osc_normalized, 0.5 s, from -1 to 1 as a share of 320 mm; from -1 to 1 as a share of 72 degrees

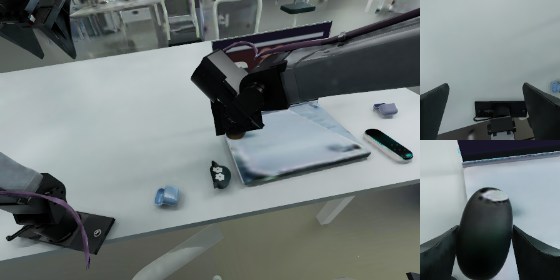R 303 44 84, 75 16 -64, 25 -97 6, 61. L 273 443 299, 44 1 -90, -1 -100 -1, 87. Camera -79 6 420, 67 20 -71, 20 -98 -9

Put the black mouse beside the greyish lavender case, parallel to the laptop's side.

[0.197, -0.417, 0.004, 0.029, 0.037, 0.062, 0.55, 0.000, 0.000, 0.000, 0.000, 0.000, 0.000, -1.00]
